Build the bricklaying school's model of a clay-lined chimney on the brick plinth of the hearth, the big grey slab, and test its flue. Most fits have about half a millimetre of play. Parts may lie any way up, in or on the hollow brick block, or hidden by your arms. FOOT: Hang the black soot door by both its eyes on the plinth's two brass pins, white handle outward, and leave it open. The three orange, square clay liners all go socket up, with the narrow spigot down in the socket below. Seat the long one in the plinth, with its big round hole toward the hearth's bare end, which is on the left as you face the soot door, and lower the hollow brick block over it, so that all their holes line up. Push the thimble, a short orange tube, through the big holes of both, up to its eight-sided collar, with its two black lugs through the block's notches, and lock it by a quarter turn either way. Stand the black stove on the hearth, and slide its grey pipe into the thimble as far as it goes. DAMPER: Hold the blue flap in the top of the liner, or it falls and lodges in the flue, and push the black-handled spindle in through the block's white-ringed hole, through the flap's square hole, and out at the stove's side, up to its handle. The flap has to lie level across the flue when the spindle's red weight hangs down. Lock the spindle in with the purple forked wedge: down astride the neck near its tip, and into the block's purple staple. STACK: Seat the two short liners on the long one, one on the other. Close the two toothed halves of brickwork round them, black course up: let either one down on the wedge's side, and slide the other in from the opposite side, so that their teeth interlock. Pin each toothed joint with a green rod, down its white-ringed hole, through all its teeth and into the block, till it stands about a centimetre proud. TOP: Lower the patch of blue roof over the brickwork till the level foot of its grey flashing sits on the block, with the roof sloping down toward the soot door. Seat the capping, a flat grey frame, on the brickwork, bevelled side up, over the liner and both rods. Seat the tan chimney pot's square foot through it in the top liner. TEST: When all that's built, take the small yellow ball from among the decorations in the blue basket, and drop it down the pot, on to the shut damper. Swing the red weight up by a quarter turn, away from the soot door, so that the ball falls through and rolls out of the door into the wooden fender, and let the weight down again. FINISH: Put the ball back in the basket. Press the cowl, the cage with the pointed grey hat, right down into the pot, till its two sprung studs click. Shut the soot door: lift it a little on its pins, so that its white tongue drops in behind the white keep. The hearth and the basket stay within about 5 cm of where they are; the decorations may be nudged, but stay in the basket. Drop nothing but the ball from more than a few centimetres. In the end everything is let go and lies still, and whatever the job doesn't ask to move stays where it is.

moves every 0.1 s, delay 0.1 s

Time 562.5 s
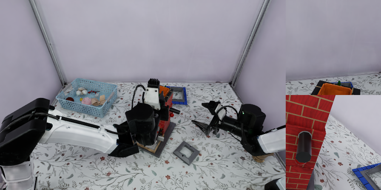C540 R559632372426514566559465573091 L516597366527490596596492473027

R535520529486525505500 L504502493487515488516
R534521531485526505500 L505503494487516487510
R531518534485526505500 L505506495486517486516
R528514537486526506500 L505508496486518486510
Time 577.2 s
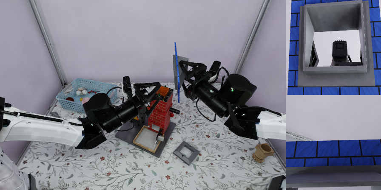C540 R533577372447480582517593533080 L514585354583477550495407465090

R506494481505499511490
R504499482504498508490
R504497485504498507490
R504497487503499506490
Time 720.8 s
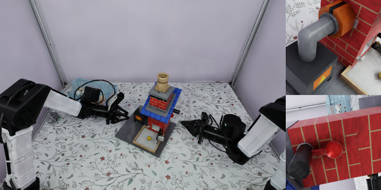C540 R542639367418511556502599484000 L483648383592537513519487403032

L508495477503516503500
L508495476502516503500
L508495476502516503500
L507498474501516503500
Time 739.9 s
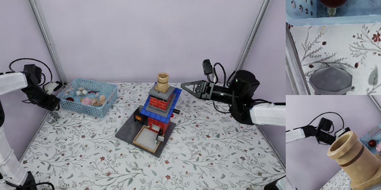C540 R536594372405493531520563575000 L387647398496591541592519467076

R498498507504500500500 L492504497502500502500
R498499507504500500500 L493503499
R498499506503500500500 L494503498
R498499505503500500500 L494502498501499501500
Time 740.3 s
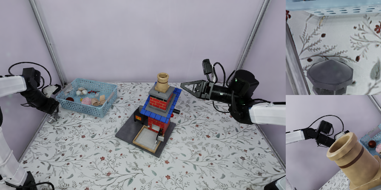C540 R536594373405493530520562576000 L386649396496591541592519467076

R499498505503500500500 L494502497
R499498505503500500500 L494503496
R499498505 L494503497
R499499503 L495501499
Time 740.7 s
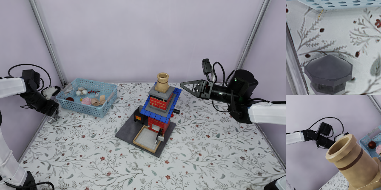C540 R536594373405492530519562576000 L386650394495592540593519467076

L495498502
L496497503
L496498503
L496498503
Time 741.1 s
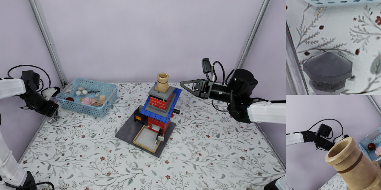C540 R536594374405492530520560577000 L386651394495591540593519467076

L496499502
L497499501
hold
hold
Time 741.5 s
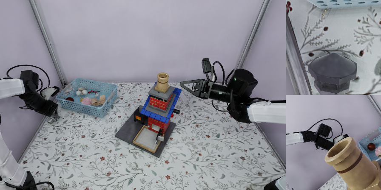C540 R536594374405492530520560578000 L385650394495591541592520468076

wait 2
L500501504500501500500
L500503508502503501500
L499509512502504501500
L499515515502505500500
L499523514500505500500
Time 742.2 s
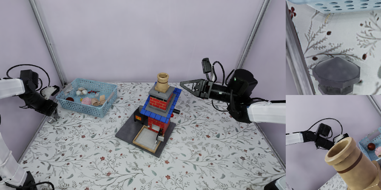C540 R536594374405492530520560578000 L384650396494590544591523466076

L499531513498504499500
L500532511497503498500
L501529510498502498500
L502526510499502497500
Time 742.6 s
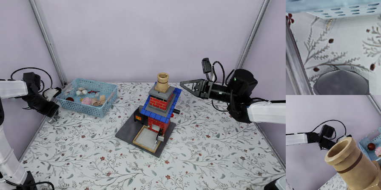C540 R536594374405492530520560578000 L383656399494590544590524464076

L503523509499501497500
L503521507499501497500
L504521505498501497500
L505521504497501497500
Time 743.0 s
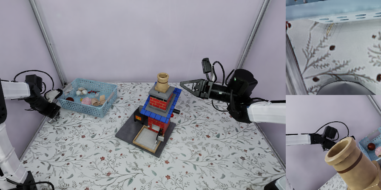C540 R536594374405492530520560578000 L382659401494589544590524463076

L505522502497501497500
L506521502497501497500
L506519501497501497500
L506519500496501497500
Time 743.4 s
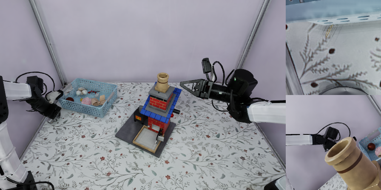C540 R536594374405492530520560578000 L382661402494589544590524463076

L506519499496501497500
L507517499496501497500
L506515500497501497500
L506513500497501497500
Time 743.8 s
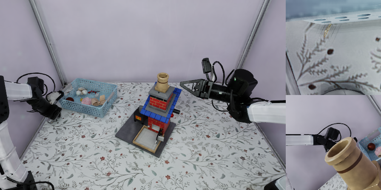C540 R536594374405492530520560578000 L382663402494590543590523463076

L506513500497501497500
L506513500497501497500
L506511500498501497500
L505506501
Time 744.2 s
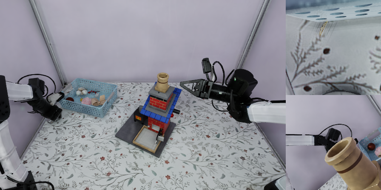C540 R536594374405492530520560578000 L383665402495591541590522463076

L503500502
L502498502
hold
hold
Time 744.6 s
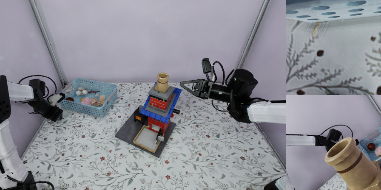C540 R536594374405492530520560578000 L383666402497591541590520462076

hold
L499499500500500500466
L500499500500500500466
L500499500500500500479
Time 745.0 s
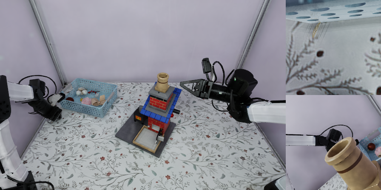C540 R536594374405492530520560578000 L383666402497591541590520462061

L500499500500500500484
L499499500500500500484
L500499500500500500484
L501498497498500500490
L503497494497499500490
L505491492496499500490
L508485489495499499490
L512475488495499499490
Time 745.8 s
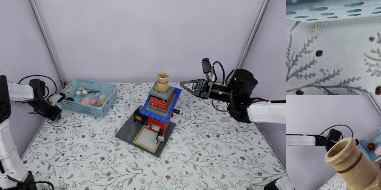C540 R536594374405492530520560578000 L384666401498592540590519462059

L514466488497498499490
L520451492501498498490
L525441496504498497490
L532434498507499495490
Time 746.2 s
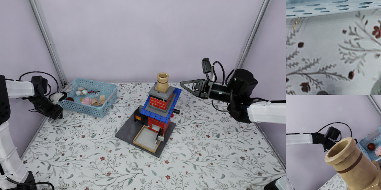C540 R536594374405492530520560578000 L389660398500593536591516460059

L538431498509501493490
L544433496510501491490
L547434495511502490490
L549435495512502489490
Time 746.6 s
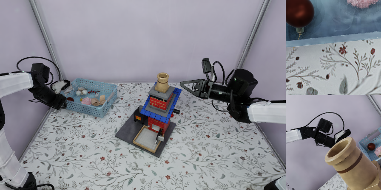C540 R536594374405492530520560578000 L401642399506589545590515459059

L549436495513502488490
L550436495514502488490
L550436495514503487490
L552435496515503487490
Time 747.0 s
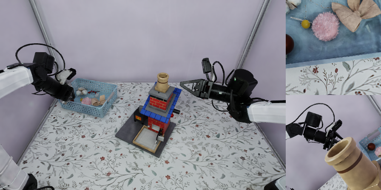C540 R536594374405492530520560578000 L417626398516582554589511457059

L552435497516503486490
L552435497517503486490
L552434498518503486490
L553431501520503485490
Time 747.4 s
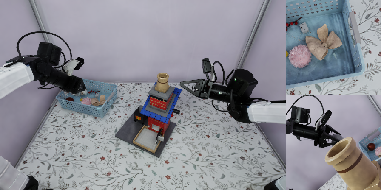C540 R536594374405492530520560578000 L433611396529573562588506452059

L554428502522503484490
L554427501522503484490
L554426501523502483490
L553424501524502483490
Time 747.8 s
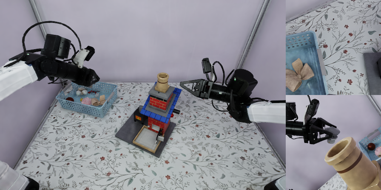C540 R536594374405492530520560577000 L452598394542560568584502446059

L553424501525501482490
L553423500525501481490
L534436503521499485490
L534437504520499484490
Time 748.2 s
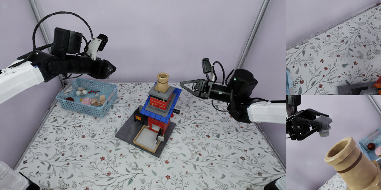C540 R536594374405492530520560577000 L471583391555543572579500439059

L539441504520500483490
L550438502522501481490
L554442499521502481490
L547444500520501482490
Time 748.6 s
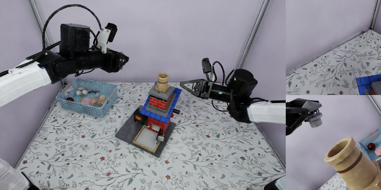C540 R536594374405492530520560577000 L485573389563526573575500434059

L537445502519499482490
L521451504516497484490
L522456502516498484490
L527459500515499484490
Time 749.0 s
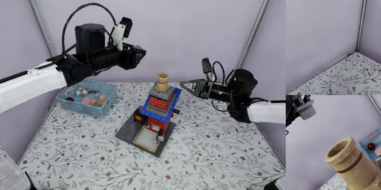C540 R536594374405492530520560577000 L499566388569511572572500431059

L534461497516500483490
L539472495514501484490
L537479496513501485490
L527480498512499486490
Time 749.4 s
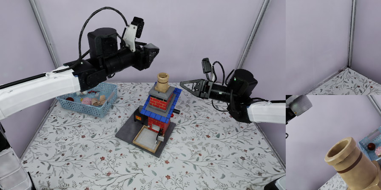C540 R536594374405492530520560577000 L511564386573499568568500427059

L522490499510499488490
L517497499508498490490
L511499500507498492490
L507508501505497495490
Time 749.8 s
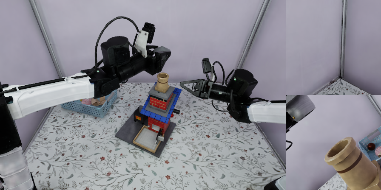C540 R536594374405492530520560577000 L521566384575491566566500425059

L504511503504497496490
L501511503503496497490
L500506503503496497490
L499503502503496497490
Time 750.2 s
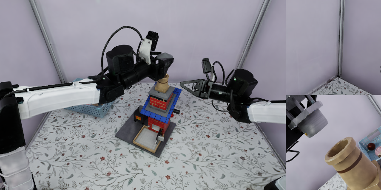C540 R536594374405492530520560577000 L523572384575491565565499424059

L497501502503497497490
L497503503503497497490
L497504504503496498490
L497501503503497497490
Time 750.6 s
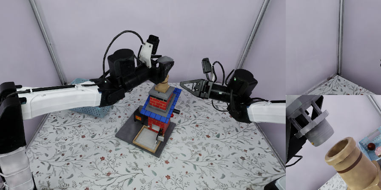C540 R536594374405492530520560577000 L523575384575491565565499424059

L497501503503497498490
L497502503503497498490
L497501503503497498490
L497499503503497498490
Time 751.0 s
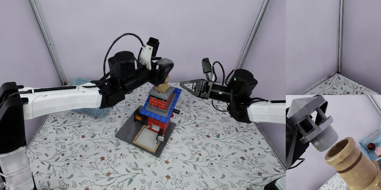C540 R536594374405492530520560577000 L523577384575492565565499424059

L497497503503497498490
L497496503503497498490
L497496503503497498490
L497496503503497498490
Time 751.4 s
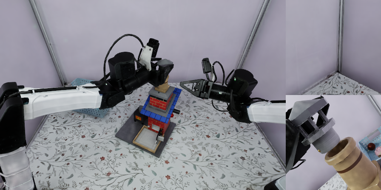C540 R536594374405492530520560577000 L523577384575492565565499424059

L498496503503497498490
L498497503502497498490
L499498502
hold
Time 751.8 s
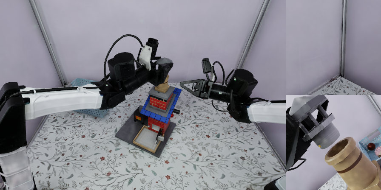C540 R536594374405492530520560577000 L523576385574489567567500426059

hold
hold
hold
hold
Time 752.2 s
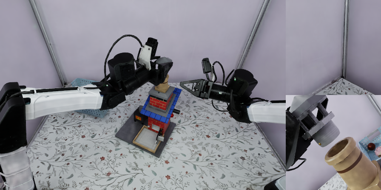C540 R536594374405492530520560577000 L523576385573488568568500427059

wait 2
L501506500498501504490
L502510500496501508490
L502512500496501508490
L501510500496501507490
L501502500498501504490
L501499500
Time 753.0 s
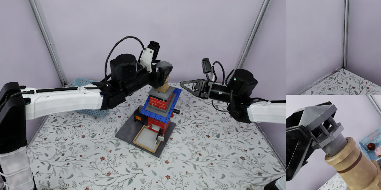C540 R536594374405492530520560577000 L523580385573495568568501427059

L501497501
L502497502
L502498502501500500490
L503498502501501499490
L502498501503501497490
L500499499504501496490
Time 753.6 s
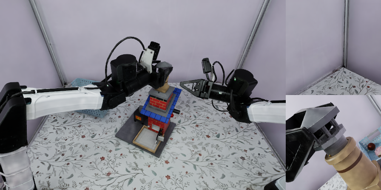C540 R536594374405492530520560577000 L523581385573495568568502427059

L499499498504501496490
L498500497504501496490
L499506499502500499490
L501511500500500501490
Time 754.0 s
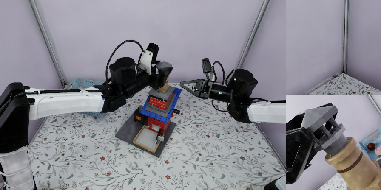C540 R536594374405492530520560577000 L523580385573490568568502427059

L502516501498500504490
L503521502497501505490
L503523501496501506490
L503525502496501506490
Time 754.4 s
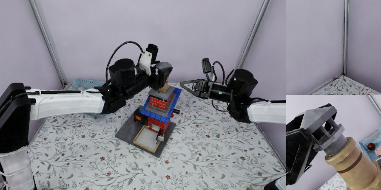C540 R536594374405492530520560577000 L523580385573488567568502427059

L503525502496501506490
L503525502496501506490
L503525502495500507490
L503525502495500507490
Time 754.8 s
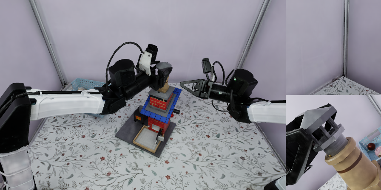C540 R536594374405492530520560577000 L523580385573487567568502427059

L503525503495500507490
L503525502495501507490
L504525502495501507490
L503524502495500507490
L503524502495500507490
L503524503495500507490
L503523502496500506490
L502519502496500505490
L500507500
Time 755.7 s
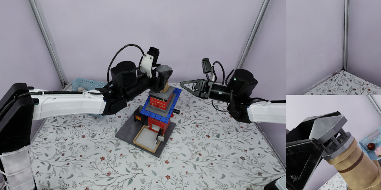C540 R536594374405492530520560577000 L523584385573491568568502427059

L500507500
L500507500
L500507500
L500507500
L500507500
L500507500
L500507500
L500507500
L500507500
L500507500
L500507500
L500509500
L500511501
L500513501
L500516501498501502490
L501517500498501502490
L501518500497501503490
L502518500497501503490
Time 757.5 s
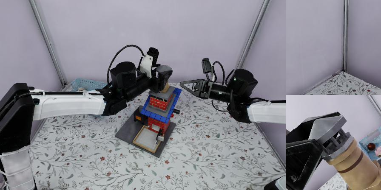C540 R536594374405492530520560577000 L523584385573490567568502427059

L502518500497501503490
L502518500497501503490
L502518500497501503490
L502518500496501504490
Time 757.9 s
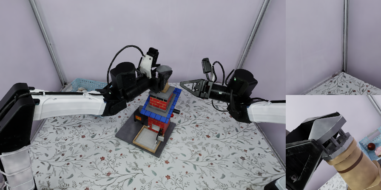C540 R536594374405492530520560577000 L523584385573490567568502427059

L502518500496501504490
L503518500496501504490
L502518500496501504490
L502518500496501504490
L502518501496501504490
L502518500496501504490
L503518500496501504490
L503518500496501504490
L502516500497501503490
L502513500497501502490
L501509500498501502490
L501505500499501501490
L500502500499501500490
L500498499500501499490
L500497499
L500496499
L500496499500501499516
L500496499500501499517
L500496499500501499515
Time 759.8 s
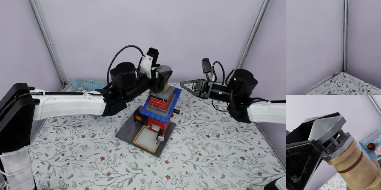C540 R536594374405492530520560577000 L523588385574494568568502426066

L498470498506501491500
L497442497511501484500
L497432497513501481500
L497433497513500481500
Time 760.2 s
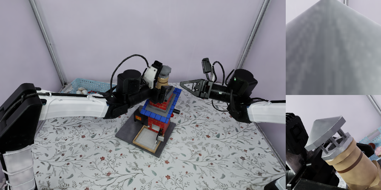C540 R536594374405492530520560577000 L524601385574510567567504426074

L496435497513500482500
L496439497512500483500
L496452498510500486500
L498470499507500490500
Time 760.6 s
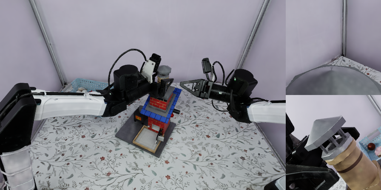C540 R536594374405492530520560577000 L523590385574498567567503426074

L500487501504500494500
L501498502
L501503502
L501507502
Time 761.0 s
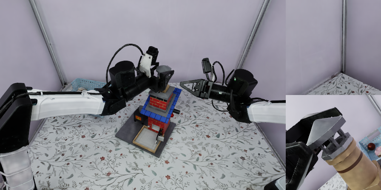C540 R536594374405492530520560577000 L523582384574489566567502426074

L501509502
L502511502498500502500
L502512502498500502500
L502512502498500502500
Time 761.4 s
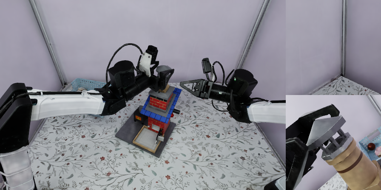C540 R536594374405492530520560577000 L523581384574487566567502426074

L501511502498500502500
L501511502498500502500
L501508501
L500506501
L500506500
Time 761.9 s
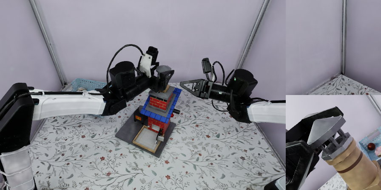C540 R536594374405492530520560577000 L523583385574488567567501426074

L500505500
L500505500
L500503500
L500502500
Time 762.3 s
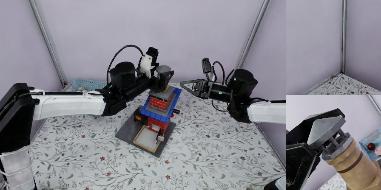C540 R536594374405492530520560577000 L523584385574489567567501426074

hold
hold
hold
hold
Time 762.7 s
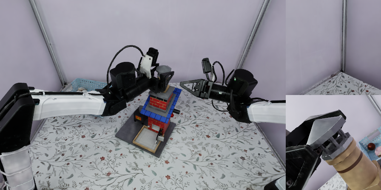C540 R536594374405492530520560577000 L523584385574490567567501426074

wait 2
R501503499501500496500 L497498498
R501507498501500493500 L495497496501499499500
R504504494506500490500 L488497490
R506496489511499488500 L482493485
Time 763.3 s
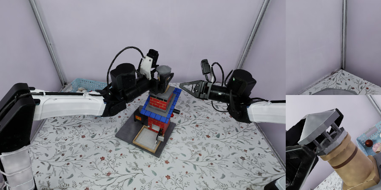C540 R536597374405496531522561576000 L523587385574492567567502426074

R510485484518499488500 L474486479501498496500
R512479481523499488500 L469474475502497494500
R514486480525499487500 L467468472501495491500
R514495479526499486500 L468469472499494491500
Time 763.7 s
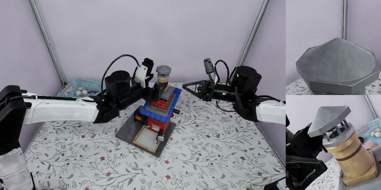C540 R538594371405502532529548583000 L516593380574498568568501426074

R514508480526499486500 L468475473496491490493
R514520480525500486500 L468480473494490490492
R514536480523500486500 L464488473491486490491
R514544482521500486500 L461493473488483489495
